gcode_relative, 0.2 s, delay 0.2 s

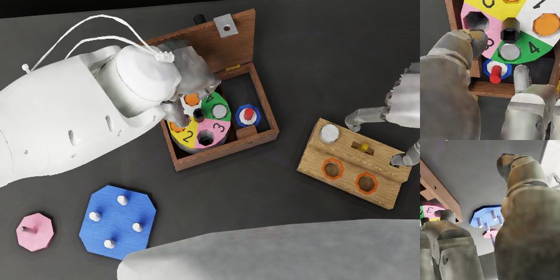R 363 -235 210, -11 13 -99, -77 -64 0, 61, tips -55 -63 199, -54 -134 198, -22 -77 97, -3 -81 91, 17 -86 82. L 474 40 132, -9 8 -99, 82 -57 -12, 36, tips -45 79 196, -44 125 196, -17 81 98, 1 83 91, 21 85 83. Camera 196 38 899, 27 -3 -96, -10 -99 0

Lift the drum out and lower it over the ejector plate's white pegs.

T1 G91 G1 X0.0 Y0.0 Z0.0 A0.0 B0.0 C0.0 S59.6
T2 G91 G1 X1.3 Y-2.6 Z-8.9 A-0.1 B0.5 C0.7 S36.1
